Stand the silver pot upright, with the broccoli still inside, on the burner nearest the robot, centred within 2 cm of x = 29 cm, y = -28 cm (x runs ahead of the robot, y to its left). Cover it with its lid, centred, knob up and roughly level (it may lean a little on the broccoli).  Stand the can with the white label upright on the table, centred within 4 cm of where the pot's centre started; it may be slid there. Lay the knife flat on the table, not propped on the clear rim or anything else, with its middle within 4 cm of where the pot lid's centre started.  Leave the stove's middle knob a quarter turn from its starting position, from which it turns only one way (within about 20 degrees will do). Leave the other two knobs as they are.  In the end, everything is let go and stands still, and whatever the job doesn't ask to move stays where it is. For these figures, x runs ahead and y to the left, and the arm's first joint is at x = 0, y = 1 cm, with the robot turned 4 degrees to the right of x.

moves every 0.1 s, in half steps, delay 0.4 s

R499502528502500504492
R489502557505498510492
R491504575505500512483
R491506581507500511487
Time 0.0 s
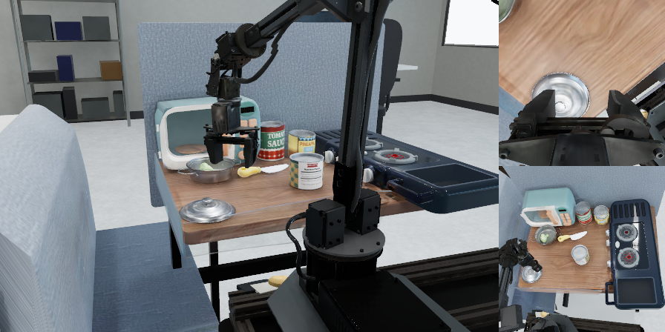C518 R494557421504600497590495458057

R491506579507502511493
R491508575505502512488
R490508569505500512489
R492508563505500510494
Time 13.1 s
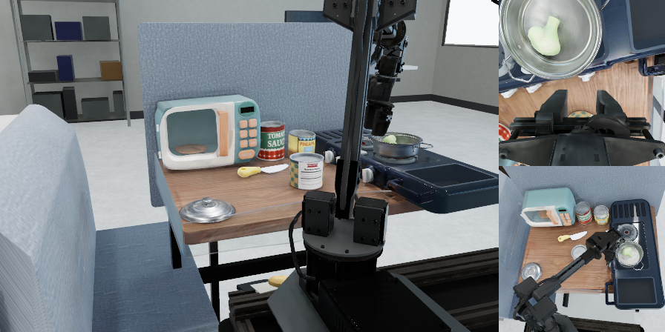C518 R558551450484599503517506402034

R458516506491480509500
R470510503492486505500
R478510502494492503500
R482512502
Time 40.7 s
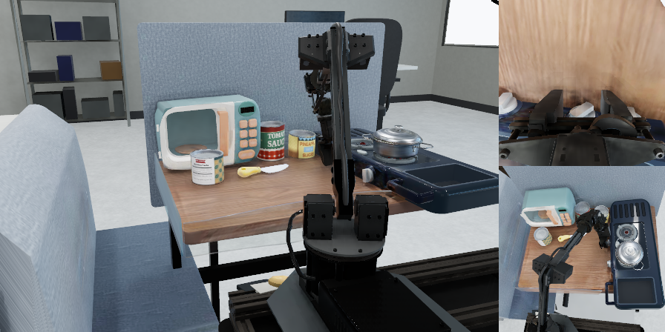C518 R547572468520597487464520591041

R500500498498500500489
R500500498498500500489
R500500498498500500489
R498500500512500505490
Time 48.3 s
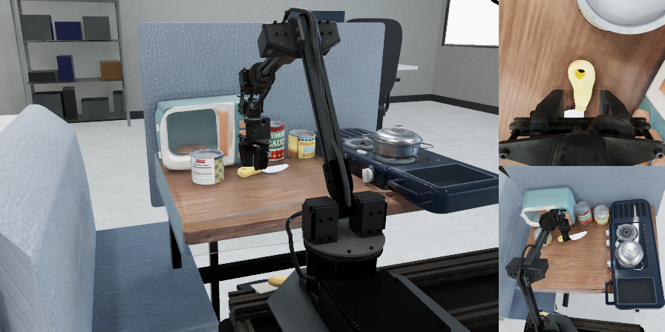C518 R503573464502600500438502579039

R500498500500500500482
R500498500500500500482
R500498500500500502482
hold
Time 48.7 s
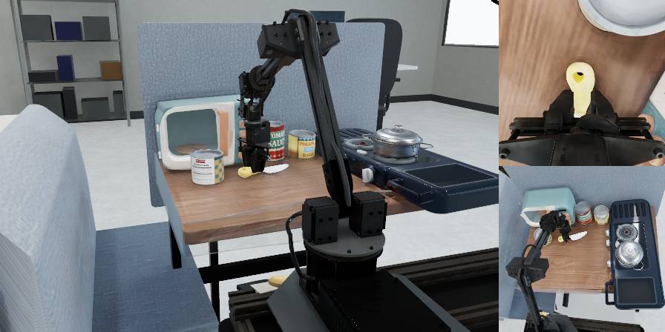C518 R503574464502600500438501579019

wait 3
R498468496
R495434492
R490422481500504500490
R483418471502506500490
R476444460502520500490
R474468454502532500490
R473484444500536498490
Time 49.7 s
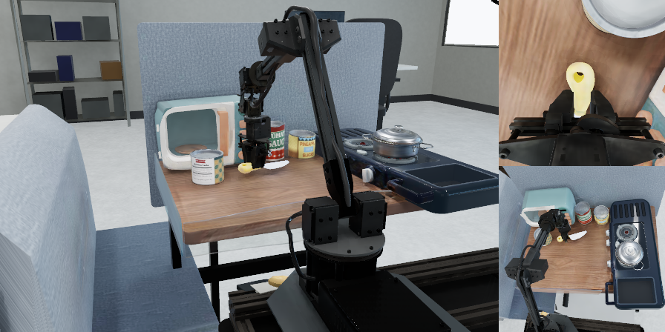C518 R503568462502600499440502580019

R471490442500536498490
R469492441500534500490
R469492443502534500490
R471494442502536500490
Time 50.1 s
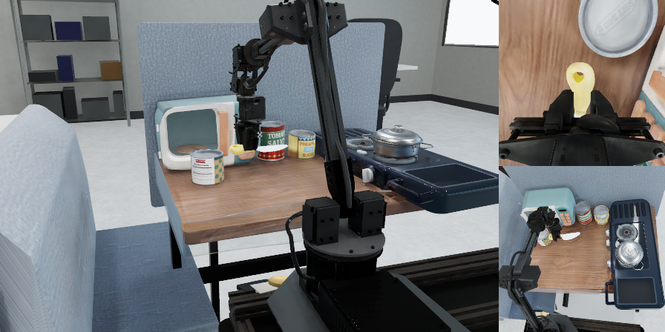C518 R498560454503600499459502591019

R469492441504534500490
R469492441504534500490
R469494441502534500490
R469494443502536500490
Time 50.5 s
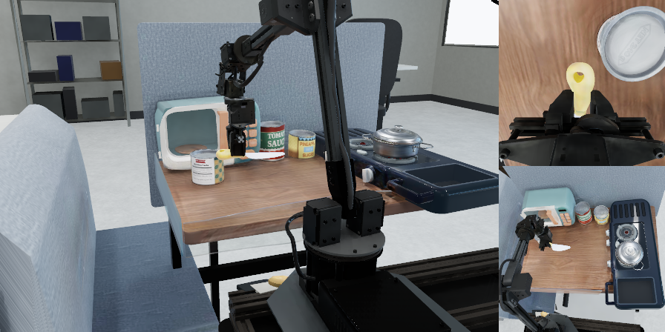C518 R493560442504600497486503599019

R469496443502534500490
R471502446504534500490
R476510452502534500490
R481530468502518500490
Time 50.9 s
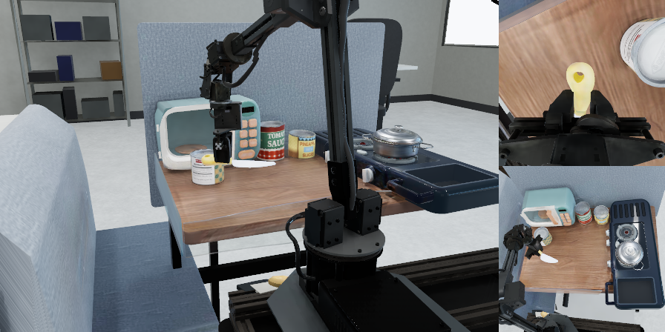C518 R487560431504600497515502599019

R488542481
R495542486
R497530492
R498526496
